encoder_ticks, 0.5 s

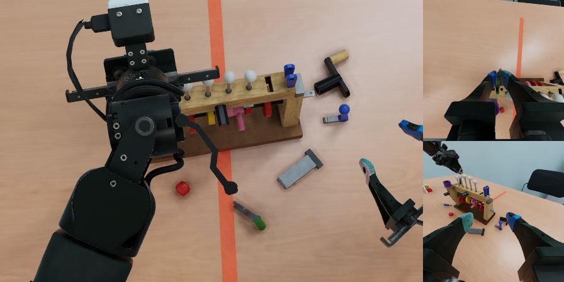R joints -17 35 -6 69 4 32 46, 255 -195 156, 79 61 -11, 62 -78 7, 59. L joints -16 -5 26 92 -2 33 63, 374 88 174, 68 8 -73, 11 -99 0, 7. Camera 40 25 918, 30 -2 -95, -6 -100 0
1850,2449,1985,2839,2092,2415,2576,59,1862,1991,2347,3097,2027,2423,2764,7

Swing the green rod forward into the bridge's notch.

1850,2449,1985,2839,2092,2415,2576,60,1965,1997,2349,3156,2060,2429,2644,0
